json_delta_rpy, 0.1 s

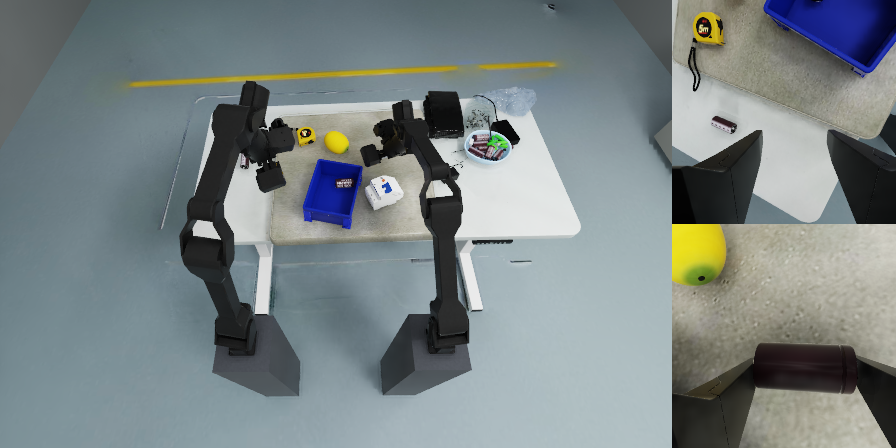R 580 -136 41, 42 31 -85, 43 -89 -11, 58. L 396 179 228, 37 -8 -93, -89 -33 -33, 43. Camera -192 8 920, 50 0 -86, -1 -100 -1

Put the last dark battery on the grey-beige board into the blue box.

{"right": {"position": {"x": -11.2, "y": 10.6, "z": 18.0}, "rotation": {"roll": -2.2, "pitch": -0.7, "yaw": 2.8}, "grip": 0.55}, "left": {"grip": 0.51}}
